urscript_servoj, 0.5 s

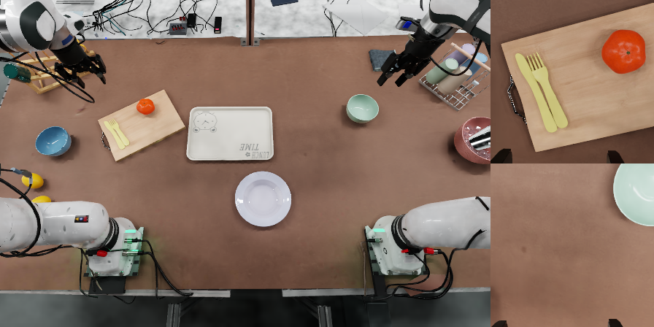R joints 8 -10 -5 -119 15 97 -12, 441 -438 349, -21 24 -95, 17 -94 -28, 71. L joints 2 -10 0 -124 1 111 -13, 483 552 313, -6 0 -100, 26 -97 -2, 67. Camera -97 20 1040, 36 1 -93, 0 -100 -1
servoj([0.1352, -0.1788, -0.0955, -2.0832, 0.2562, 1.6925, -0.2054]) # right
rq_move(52) # right
servoj([0.0305, -0.1709, 0.0082, -2.1645, 0.0126, 1.9428, -0.2349]) # left
rq_move(65) # left

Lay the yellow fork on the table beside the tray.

servoj([0.1881, -0.2689, -0.0776, -2.3343, 0.4216, 1.8349, -0.3206]) # right
rq_move(73) # right
servoj([0.0630, -0.1336, 0.0244, -2.3597, 0.0097, 2.2093, -0.3563]) # left
rq_move(92) # left
